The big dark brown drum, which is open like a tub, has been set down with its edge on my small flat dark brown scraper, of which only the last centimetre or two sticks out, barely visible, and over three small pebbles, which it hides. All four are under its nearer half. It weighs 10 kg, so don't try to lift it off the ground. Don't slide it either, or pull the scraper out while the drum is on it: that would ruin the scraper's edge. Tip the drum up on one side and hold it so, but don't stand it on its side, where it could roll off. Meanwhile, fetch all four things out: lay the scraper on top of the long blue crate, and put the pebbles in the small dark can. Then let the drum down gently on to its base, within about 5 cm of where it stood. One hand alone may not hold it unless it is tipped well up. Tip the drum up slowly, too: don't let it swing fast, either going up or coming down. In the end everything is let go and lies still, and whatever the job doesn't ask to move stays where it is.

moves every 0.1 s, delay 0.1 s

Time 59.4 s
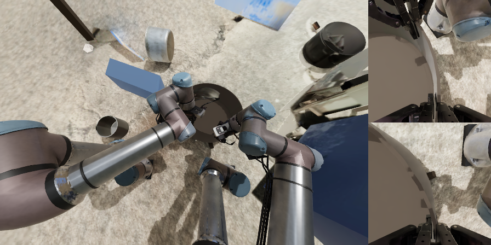C575 R538659272464591482486476404005 L506658286514591460439476424005

R501493505 L502495503498500501496
R501495504 L502496503
R501496503 L502497502
R500497502 L501498501
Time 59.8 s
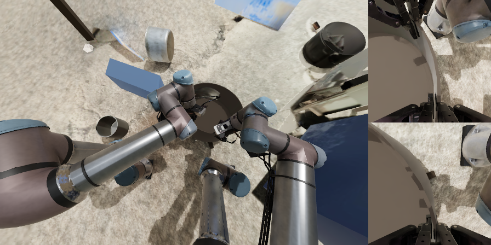C575 R538658273463591481487475404005 L507656287514590459439475425005

R500498502
R500498502
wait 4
R500498501
R500498502500501501496 L501499501
R500497502 L501498501
R501496503 L501497502499500500496
R501495503499500501496 L501496503
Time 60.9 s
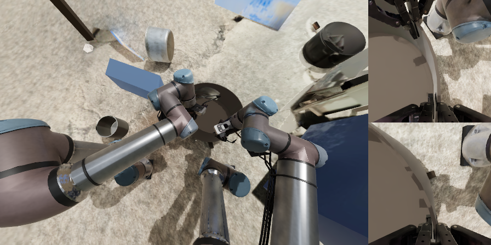C575 R539657273463591481487474404005 L507656287513590458439474425005

R501494504 L502495503498500501496
R502493505499500501496 L502494504
R502492505498500501496 L502493504498500501496
R502491506 L502492505497500501496
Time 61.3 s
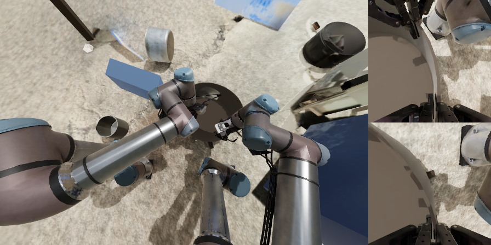C575 R539656273462590480487473405005 L507655287513589457440473425005

R502490506498500501496 L503492505497500501496
R503490506498500501496 L503491506497500501496
R503489507497500501496 L503491506497500501496
R503489507497500502496 L503490506497500501496
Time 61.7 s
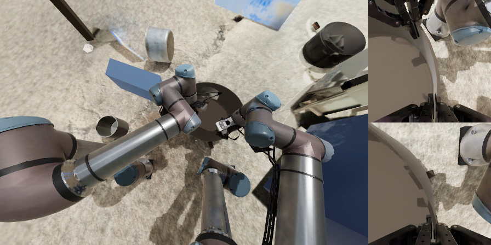C575 R539654275461590478487471405005 L508653289512588455440470426005

R503489507497500502496 L503490507497500501496
R503489507497500502496 L503490507497500502496
R503489507 L503490507497500502496
R503489508498500501496 L503490507497500502496
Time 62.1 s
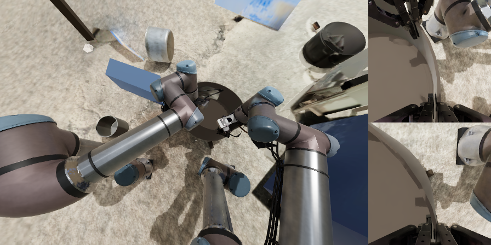C575 R540652276460588475488468406005 L508650290511587453440468427005

R503489508497500501496 L503490507497500502496
R503489508497500501496 L503490507497500501496
R503489508497500501496 L503490507497500501496
R503489508497500502496 L503490507497500501496
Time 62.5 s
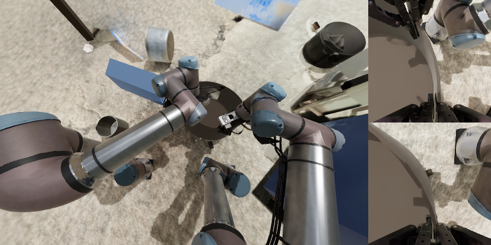C575 R541650278459587473488466407005 L509648292510586451441466427005

R503489508497500502496 L503490507497500501496
R503489508498500502496 L503490507497500501496
R503489508498500502496 L503491507497500502496
R503490507 L503491507497499502496
